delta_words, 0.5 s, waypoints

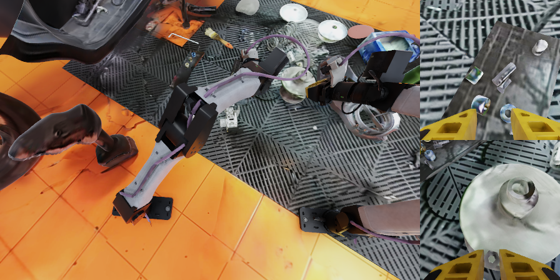R 351 475 347, -43 66 61, 83 2 56, 12. L 117 513 436, -14 66 74, 99 3 16, 28. Camera 565, -3 95 31, 100 3 0

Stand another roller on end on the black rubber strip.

R right 6 down 15 away 16 tipaway 1 close 12 L right 11 down 20 away 6 tipaway 0 close 1
